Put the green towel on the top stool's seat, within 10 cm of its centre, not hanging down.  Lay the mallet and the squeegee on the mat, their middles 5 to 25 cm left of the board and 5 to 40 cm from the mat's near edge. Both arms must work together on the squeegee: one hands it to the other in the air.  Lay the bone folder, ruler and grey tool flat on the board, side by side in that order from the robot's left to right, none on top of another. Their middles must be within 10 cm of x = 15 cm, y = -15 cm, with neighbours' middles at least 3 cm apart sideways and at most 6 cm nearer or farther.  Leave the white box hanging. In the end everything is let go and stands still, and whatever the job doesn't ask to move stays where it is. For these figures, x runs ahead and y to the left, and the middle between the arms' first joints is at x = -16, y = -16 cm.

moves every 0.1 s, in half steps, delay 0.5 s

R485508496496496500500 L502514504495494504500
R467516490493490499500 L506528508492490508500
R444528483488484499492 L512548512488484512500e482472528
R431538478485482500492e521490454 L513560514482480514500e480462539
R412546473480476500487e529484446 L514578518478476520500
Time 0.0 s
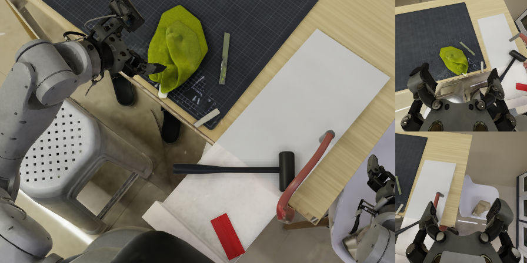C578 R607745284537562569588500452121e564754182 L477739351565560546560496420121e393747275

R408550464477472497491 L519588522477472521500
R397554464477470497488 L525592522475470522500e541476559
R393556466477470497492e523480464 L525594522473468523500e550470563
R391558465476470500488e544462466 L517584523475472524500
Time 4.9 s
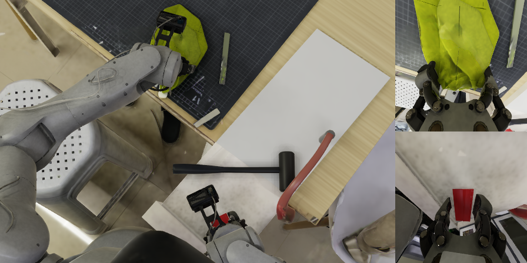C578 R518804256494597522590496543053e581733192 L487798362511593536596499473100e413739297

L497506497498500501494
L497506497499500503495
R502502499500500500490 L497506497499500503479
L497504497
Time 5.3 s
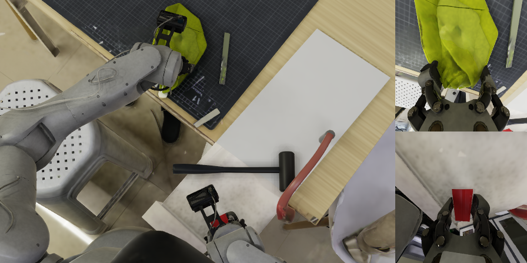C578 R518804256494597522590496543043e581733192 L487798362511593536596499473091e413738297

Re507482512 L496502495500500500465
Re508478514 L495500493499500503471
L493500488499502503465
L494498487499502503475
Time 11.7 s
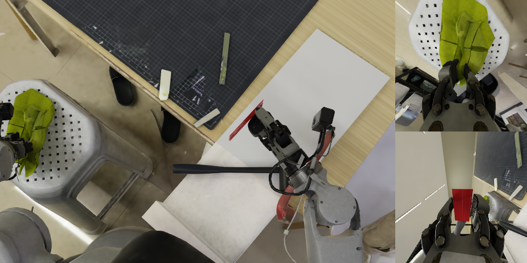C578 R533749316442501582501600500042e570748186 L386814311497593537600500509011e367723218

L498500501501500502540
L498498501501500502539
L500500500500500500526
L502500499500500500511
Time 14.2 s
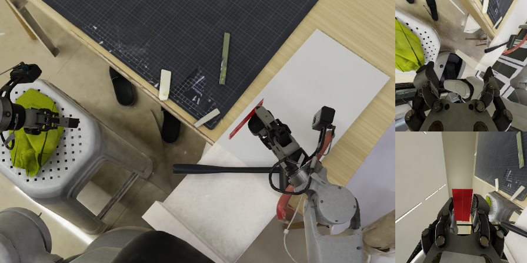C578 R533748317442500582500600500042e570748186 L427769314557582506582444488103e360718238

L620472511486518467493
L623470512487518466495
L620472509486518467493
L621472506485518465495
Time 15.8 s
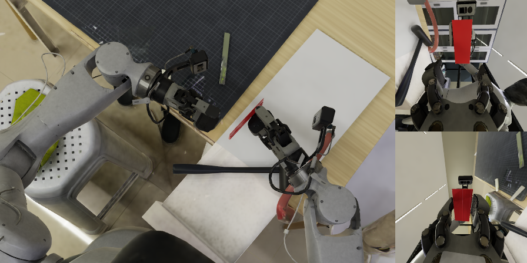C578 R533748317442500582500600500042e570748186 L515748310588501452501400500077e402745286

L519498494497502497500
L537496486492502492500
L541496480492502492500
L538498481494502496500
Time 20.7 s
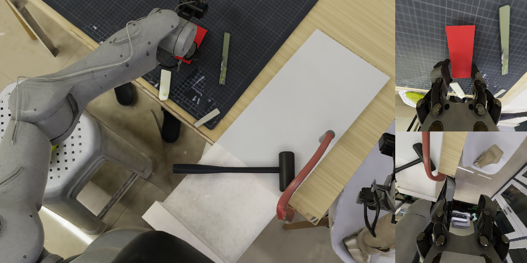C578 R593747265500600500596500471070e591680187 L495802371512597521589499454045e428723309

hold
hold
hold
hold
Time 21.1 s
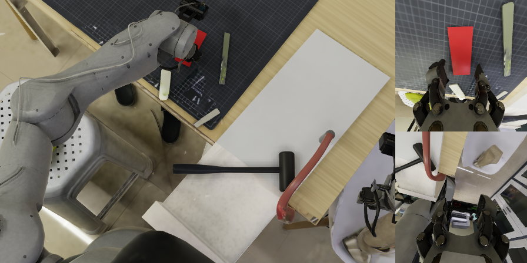C578 R593747265500600500596499471070e590677188 L495803371511597521589500454063e428724308

hold
hold
hold
L505482498
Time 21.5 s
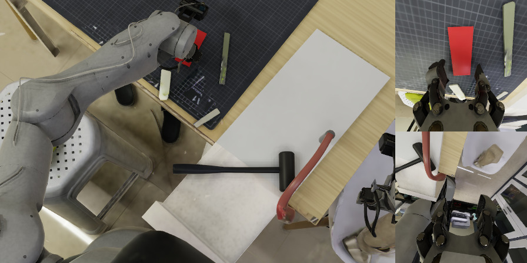C578 R593747265500600499596500471070e590676188 L495804371511597521589500454064e428724308

L510464498
L523436499502490499500
L531422497505478498500
L559426490507474497500
L578438483505474498500
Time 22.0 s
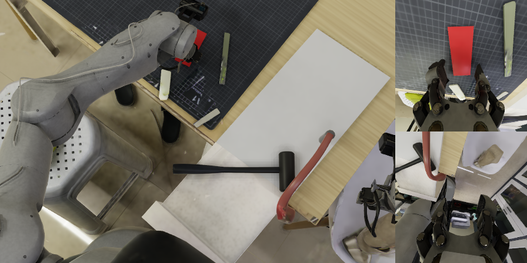C578 R593747265500600499596500471070e590676188 L495804370511597521589500454064e428724309

L591478480505476498505
L590514480505476498505
L564538483504478498500
L547542488502482499500
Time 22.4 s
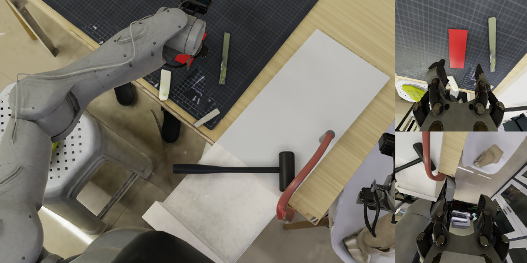C578 R593747265500600499596500471070e590676188 L499792369508597524594500466064e430721309

L519528494500490500500
L507510495
hold
hold
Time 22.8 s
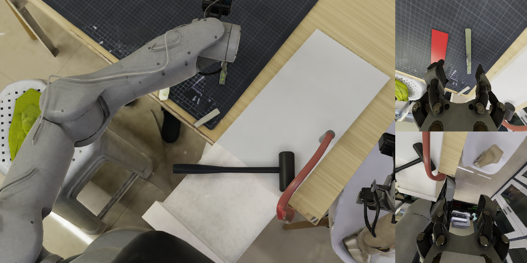C578 R593747265500600499596500471070e590676188 L516790366505595530599500483068e444720307

hold
hold
L502520499
L502544499500504500500
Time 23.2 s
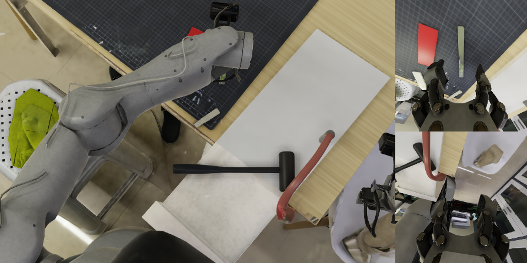C578 R593747265500600499596500471070e590676188 L520794365503595530599500489068e452722304

L500550496
L498540496
L501528497
L498522496
L497512497500500500460
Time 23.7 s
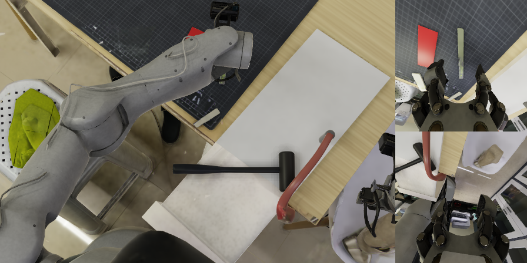C578 R593747265500600499596500471070e590676188 L521796365504595531599499489068e453723303

L499506498500500500460
L499502498500500500460
L500500500500500500463
L500500500500500500475
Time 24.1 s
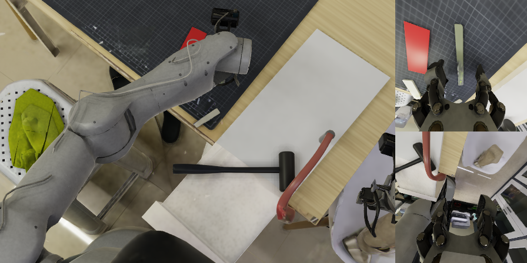C578 R593747265500600499596500471070e590676188 L521803365504595531599500488068e456725301

L498502501500500500488
L498502501500500500488
L499500498500500500488
hold
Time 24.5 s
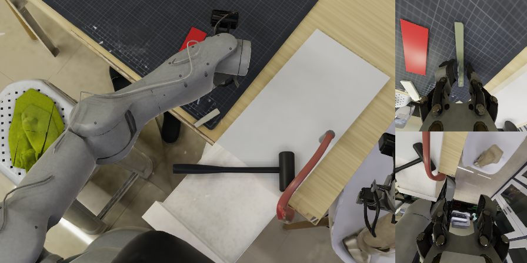C578 R593747265500600499596500471070e590676188 L521805365504595531599500488025e456725300

hold
hold
hold
L499482494
L500462489
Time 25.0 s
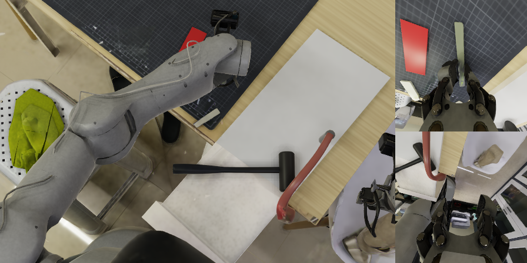C578 R593747265500600499596500471070e590676188 L521804365504595531599499488013e456725300

L501436482492504506490
L500418476483508512490
L503398462478512519490
L498394442471514524490
L498418416469514524490
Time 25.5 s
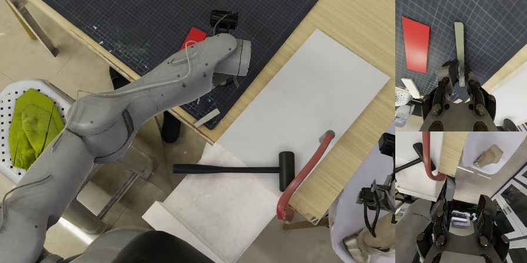C578 R593747265500600499596500471070e590676188 L520802364504595530599500488013e455724301

L498444396469512524490
L486472388473514527490
L484484383473514527490
L483494385496516511490
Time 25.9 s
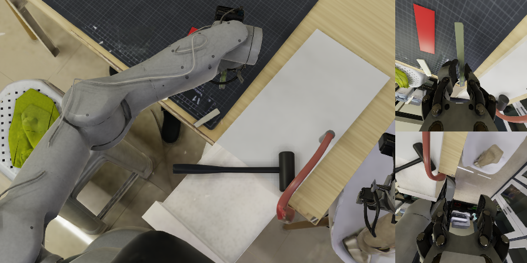C578 R593747265500600499596500471070e590676188 L519787354495599513598508482013e455714305

L487498390519518489490
L489494370520522480490e475352493
L479494357526520480490e491350474
L465498341530518478490e493372468
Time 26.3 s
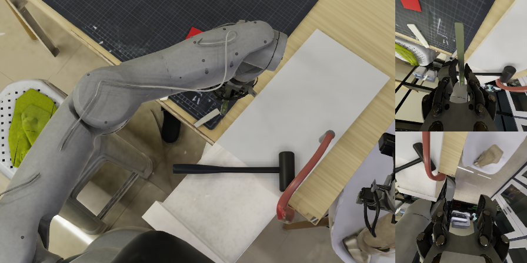C578 R593747265500600499596500471070e590676188 L520778334483598491595514472013e462698306

L457500327532518477490e496406471
L455514328532520477490e513440470
L457528327533522477490e541462458
L460550349533524477490e565484450
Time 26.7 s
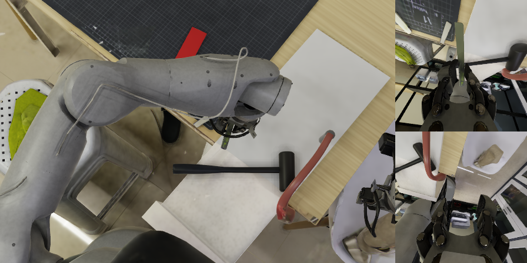C578 R593747265500600499596500471070e590676188 L522778313484598493592512462013e460683307

L464568374530524478490e584508442
L467580414525520482490e580534448
L473582448516516491490
L490562478510508493490
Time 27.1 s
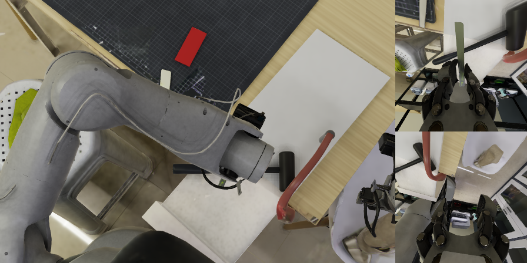C578 R593747265500600499596500471070e590676188 L521778291498600507589505455013e460669303

L493548484507506497490
L498534496
L497530499e500538509
L501516502500500500520e493528514
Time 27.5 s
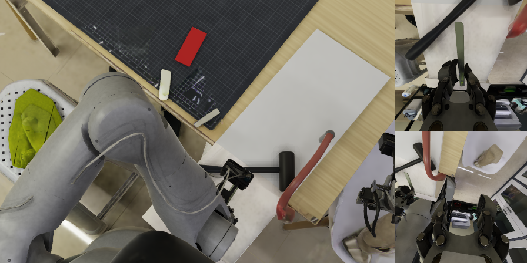C578 R593747265500600499596500471070e590676188 L517790267517596524582500443013e473671294

L499504498497498499520
L504498498499500498516
hold
hold
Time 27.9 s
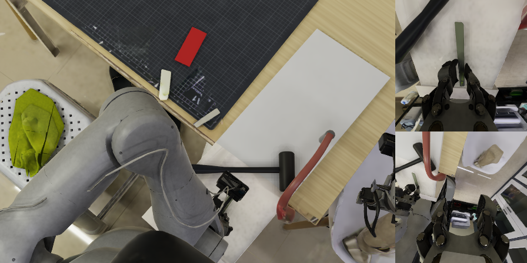C578 R593747265500600499596500471070e590676188 L516801264521594528579500439013e479680291

hold
L504482505
L508464508
L518450516503512497500
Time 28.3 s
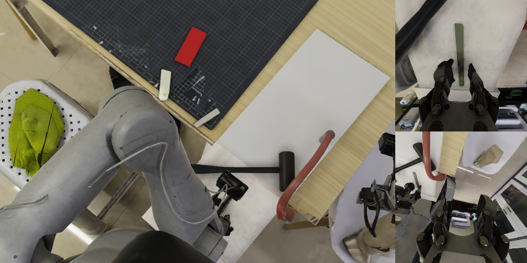C578 R593747265500600499596500471070e590676188 L516802264521594528580500440031e478682293

L524448520505526491500
L532450532506538489500
L538454542507544486500
L544466555511546484500
L545478559511546486500
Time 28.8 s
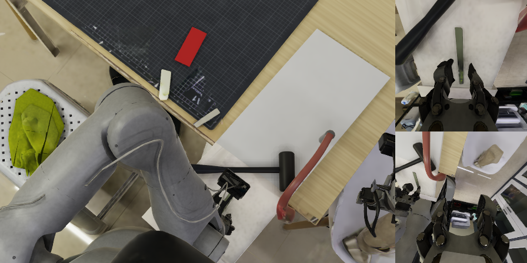C578 R593747265500600499596500471070e590676188 L517798265522593528578499438032e477679293

L553488566511546486505
L561492574511546484505
L554498574511542486500
L550500570510538489500e492512512
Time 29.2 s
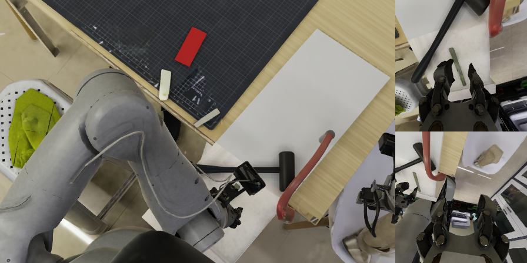C578 R593747265500600499596500471070e590676188 L525788270539589522557495418032e471669295

L541500554509532492500e492518517
L532502547506522493500
L513504525503510497500
L503502516
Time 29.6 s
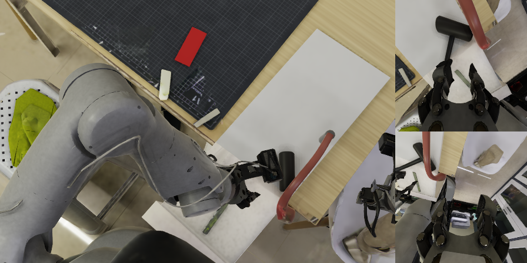C578 R593747265500600499596500471070e590676188 L536786279554584510527495404036e469664294

L497502503
hold
hold
hold
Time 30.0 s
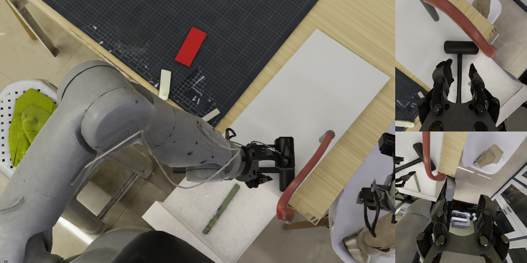C578 R593747265500600499596500471070e590676188 L545785289562579500502499400036e468666296

hold
hold
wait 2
L501520497500504500500
L503538497500506500500
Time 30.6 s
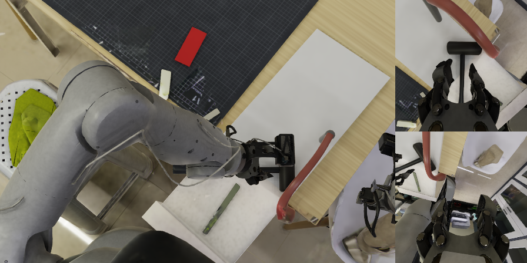C578 R593747265500600499596500471070e590676188 L545786291562579501502500400036e468666296

L503548497
L505546496500504500500
L503542497
L500536500
L500526500e498526510
L502516499e495520509
L504506500500498500464
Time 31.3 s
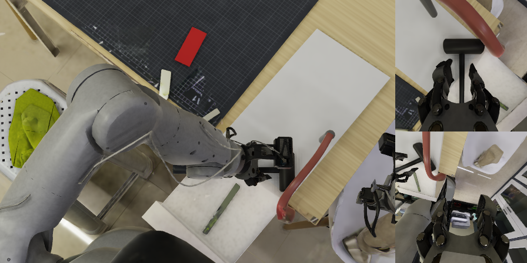C578 R593747265500600499596500471070e590676188 L546791290562579499499500400036e470671297

L504500498500500500464
L504498498500500500477
L504498498500500500482
L504498498500500500482
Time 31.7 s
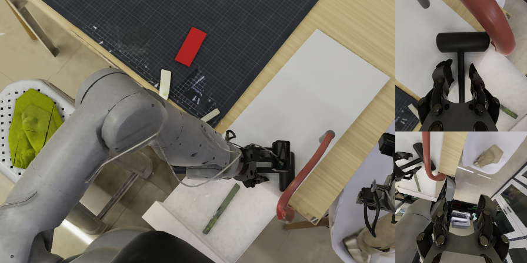C578 R593747265500600499596500471070e590676188 L545799290562579499497500400036e472678297

L504498498500500500482
hold
hold
hold
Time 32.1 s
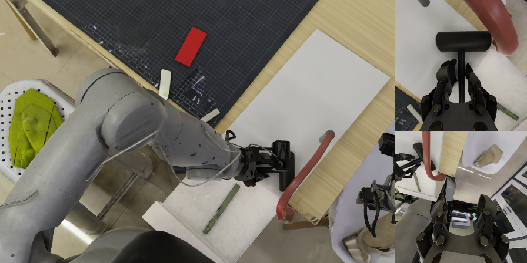C578 R593747265500600499596500471070e590676188 L545800290561579499498500400019e472679298

hold
hold
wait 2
L490488511
L480476520
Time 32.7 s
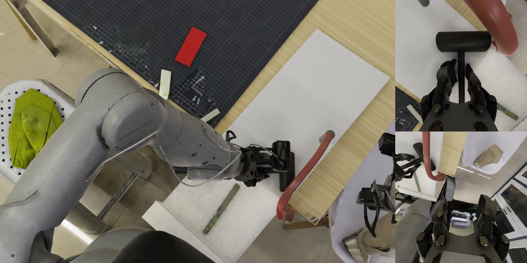C578 R593747265500600499596500471070e590676188 L545800290561579499498500400019e472679298

L465468546
L455468566
L457466597500488500490
L467464615500476500490e436482534
L481468631502468499490e438494534
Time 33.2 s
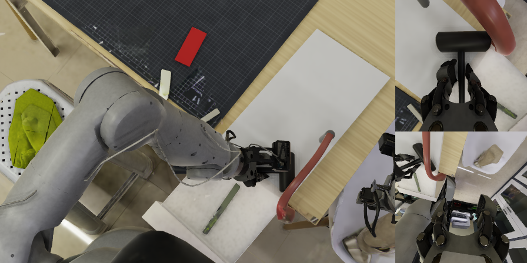C578 R593747265500600500596500471070e590676188 L545798290561579498498500400019e471677299

L493470634502466499490
L498478634502462499490
L494488636502456499490
L491496635502458499490e471538524
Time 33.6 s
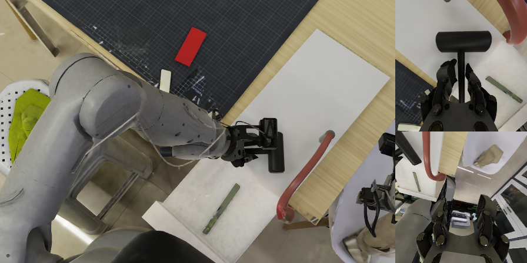C578 R593747265500600500596500471070e590676188 L537792304561579501503499400019e463672302

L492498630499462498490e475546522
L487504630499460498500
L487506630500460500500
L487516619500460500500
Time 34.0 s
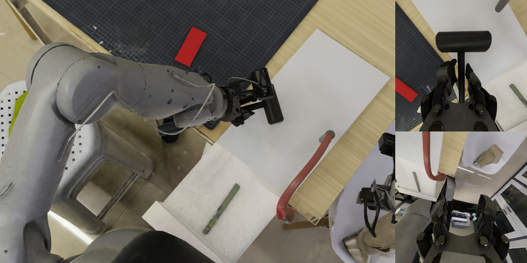C578 R593747265500600500596500471070e590676188 L535788327559579515524500403019e455672307

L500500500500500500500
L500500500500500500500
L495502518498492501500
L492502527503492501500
